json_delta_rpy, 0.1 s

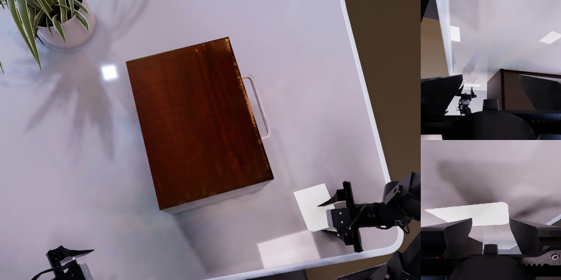R 142 -275 12, 13 69 -71, -99 17 -2, 60. L 165 301 96, 19 -72 -67, 97 26 -1, 90. Camera 196 23 917, 24 -6 -97, -25 -97 0

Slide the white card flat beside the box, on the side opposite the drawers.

{"right": {"position": {"x": 1.6, "y": -1.1, "z": -0.3}, "rotation": {"roll": -0.1, "pitch": -0.5, "yaw": -1.2}}}
